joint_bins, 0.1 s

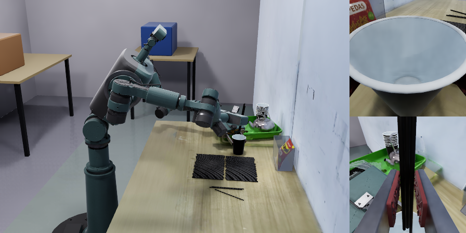R joints 21 81 141 77 -48 -35 -34, 768 33 199, 63 73 -26, 75 -66 -2, 12. L joints -143 -95 119 -82 -57 50 56, 762 42 65, 32 -88 -34, -94 -34 -1, 67. Base. Camera 387 -1814 881, 2 94 -34, 100 -3 0

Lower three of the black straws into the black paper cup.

128 128 128 128 128 128 128 28 128 128 128 128 128 128 128 197 128 128 128
